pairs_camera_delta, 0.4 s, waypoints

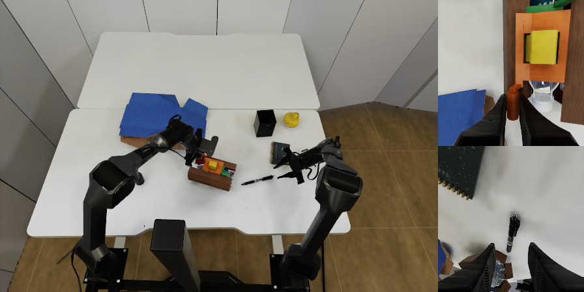R 239 102 1056, -62 41 67, 33 91 -25, 33. L -72 30 1029, 21 35 91, -29 91 -28, 12. Camera 997, 3 -54 -84

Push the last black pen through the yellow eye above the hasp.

R: position x=+12 y=+2 z=+2 rotation rx=-5.0 ry=+2.1 rz=+4.1 grip=+1 | L: position x=-1 y=+2 z=+0 rotation rx=-0.5 ry=-0.3 rz=+0.5 grip=-12
